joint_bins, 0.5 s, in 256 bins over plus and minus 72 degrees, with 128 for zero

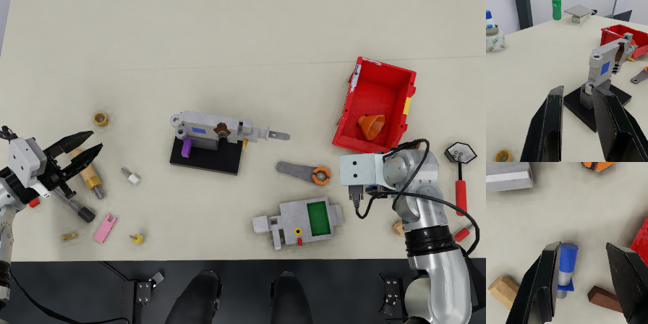R joints -54 -63 37 20 -5 7 85, 329 -220 55, 8 20 -98, 99 9 10, 36. L joints -27 89 -31 18 -86 -12 -56, 321 247 183, 69 -71 -12, -72 -70 0, 22. Camera 137 -6 823, 26 2 -97, 8 -100 0

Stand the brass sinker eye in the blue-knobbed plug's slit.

121 125 138 138 136 128 129 115 128 128 128 128 128 128 128 71
